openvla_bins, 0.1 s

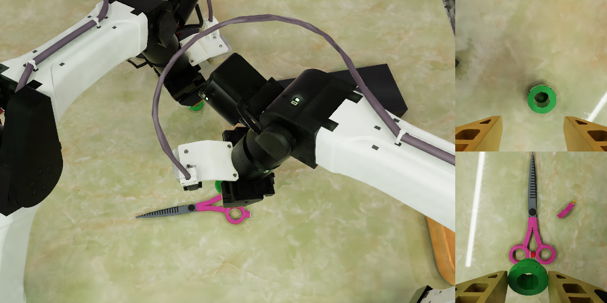R -1 47 600, -35 39 85, -17 -92 35, 30. L -72 -125 759, 23 26 94, 51 79 -34, 45. Camera 707, 4 -42 -91

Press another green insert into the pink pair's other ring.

129 136 141 127 138 123 0 128 128 128 128 128 128 124
